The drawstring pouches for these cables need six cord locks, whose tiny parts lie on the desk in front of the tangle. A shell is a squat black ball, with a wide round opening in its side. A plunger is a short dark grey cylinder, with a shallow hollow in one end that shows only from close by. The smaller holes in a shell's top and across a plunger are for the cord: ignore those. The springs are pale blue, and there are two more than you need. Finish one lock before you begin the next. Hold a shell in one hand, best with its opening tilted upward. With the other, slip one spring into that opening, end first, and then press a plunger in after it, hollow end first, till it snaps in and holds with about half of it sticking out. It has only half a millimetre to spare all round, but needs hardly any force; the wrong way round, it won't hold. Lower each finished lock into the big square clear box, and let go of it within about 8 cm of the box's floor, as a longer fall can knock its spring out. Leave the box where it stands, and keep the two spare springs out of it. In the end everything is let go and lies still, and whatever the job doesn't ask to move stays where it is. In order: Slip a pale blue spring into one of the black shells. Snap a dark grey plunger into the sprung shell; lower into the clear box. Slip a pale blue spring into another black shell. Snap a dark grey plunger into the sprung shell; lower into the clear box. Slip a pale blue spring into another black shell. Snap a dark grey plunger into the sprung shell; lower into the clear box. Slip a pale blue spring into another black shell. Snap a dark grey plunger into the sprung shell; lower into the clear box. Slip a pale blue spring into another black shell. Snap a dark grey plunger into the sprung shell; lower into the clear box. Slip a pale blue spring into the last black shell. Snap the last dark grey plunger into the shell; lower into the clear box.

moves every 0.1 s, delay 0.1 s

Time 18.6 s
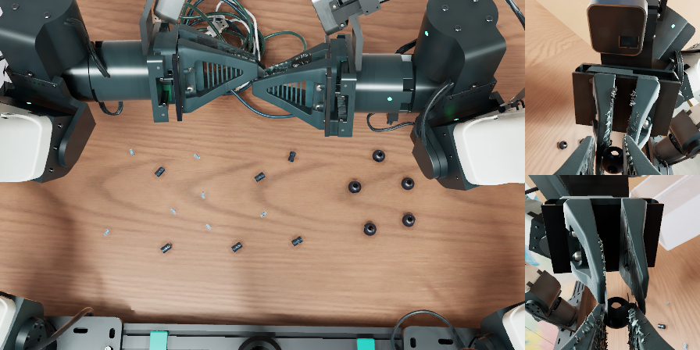C571 R493622314400502504505560580014 L490616317600505503505436423018

L475482500505500500500
L482489494503500501500
L487497488500499504508
L488505487498496506508
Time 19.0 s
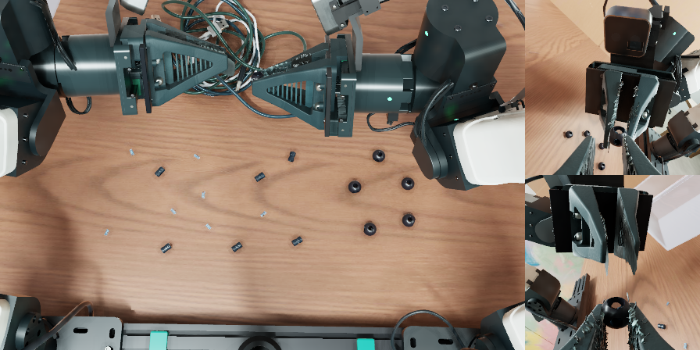C571 R493622314400502504505560580014 L483615317600508506509432428020

L489509486499494510500
L489514486499493514500
L489521486499493520500
L489523487501493524500
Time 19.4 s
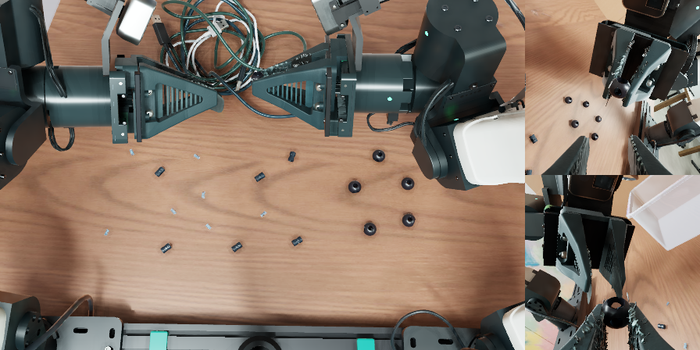C571 R493622314400502504505560580014 L480621309597522508522422441026

L488525486503497532500
L488527484503500538500
L485530484505504544500
L481532484506507547500
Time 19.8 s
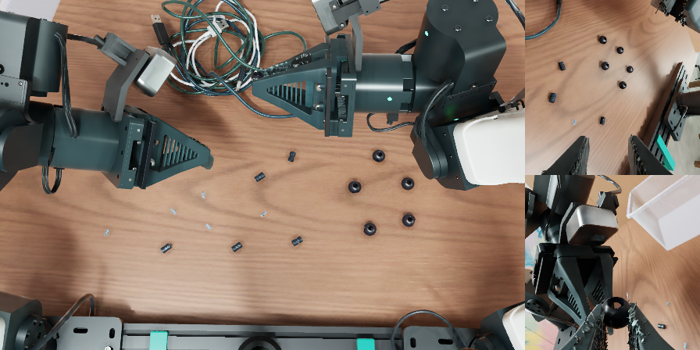C571 R493622314400502504505560580014 L477631299584555503549428450026

L478533486507510547500
L476533488508512546500
L476532491508513543500
L477531493507513540500
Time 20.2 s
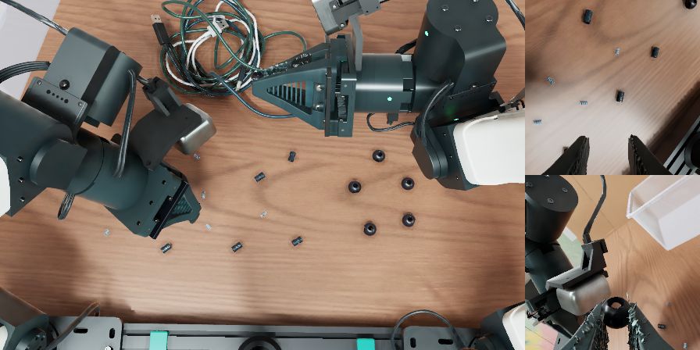C571 R493622314400502504505560580014 L474642288548587493567458439026

L479528497507512534500
L482526499507511529500
L486524501506508522500
L489524502505505517500
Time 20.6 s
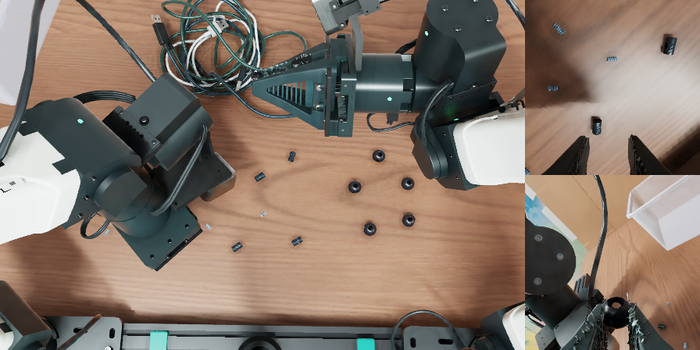C571 R493622314400502504505560580014 L470652283513599491564484425026

L492520503504501511500
L492516500502499507500
L494510500501497504500
L496506500501497503500
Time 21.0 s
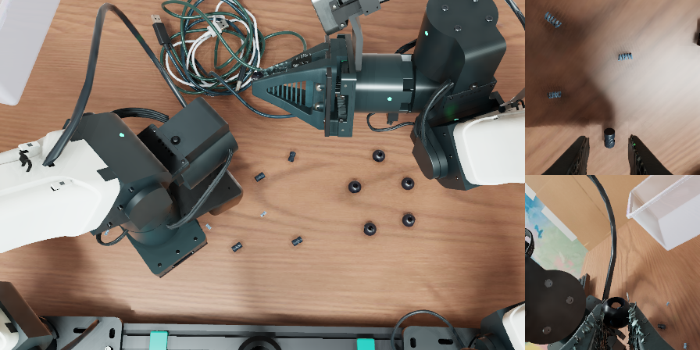C571 R493622314400502504505560580014 L469658284503600494561494421026

L496504500501497502500
L497503500500497501500
L497503500500497501500
L498503500
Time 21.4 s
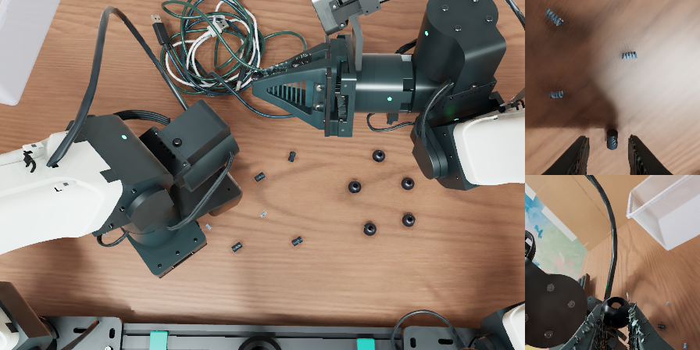C571 R493622314400502504505560580014 L469658284501600495561495421026

L498503500
L498502500
hold
hold
